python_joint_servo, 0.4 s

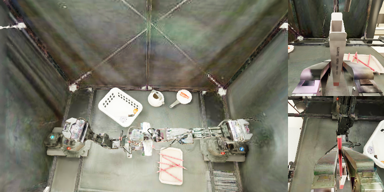R joints 6 2 -10 -4 47 2, -52 68 356, -3 77 -64, 100 9 5, 4. L joints -8 19 53 -11 -70 3, -22 4 129, 5 -100 -5, -100 -5 0, 16. Camera -224 2 1234, 44 1 -90, 3 -100 0
right.servo_j([0.105, 0.039, -0.174, -0.071, 0.817, 0.030])
right.gripper.move(0.004)
left.servo_j([-0.139, 0.334, 0.925, -0.189, -1.230, 0.058])
left.gripper.move(0.016)

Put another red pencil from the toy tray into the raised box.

right.servo_j([0.041, 0.067, -0.166, -0.011, 0.709, 0.026])
right.gripper.move(0.000)
left.gripper.move(0.000)
